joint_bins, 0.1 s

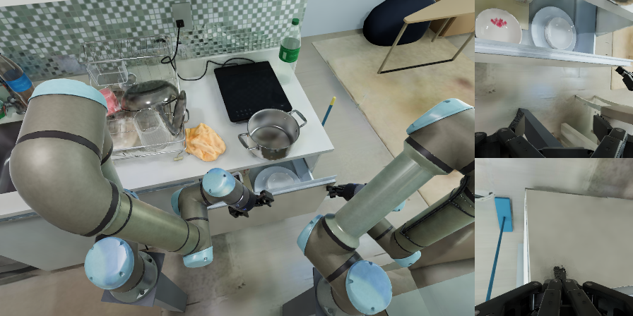R joints 41 -50 148 -189 -50 -73, 435 -370 -102, 48 42 -77, -47 86 18, 0. L joints 15 -82 146 -182 -88 -274, 249 -59 44, 16 -44 -88, 30 -83 47, 87. Camera -130 3 949, 55 3 -84, 8 -100 2

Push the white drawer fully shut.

132 129 125 127 128 133 1 128 128 128 128 128 128 254
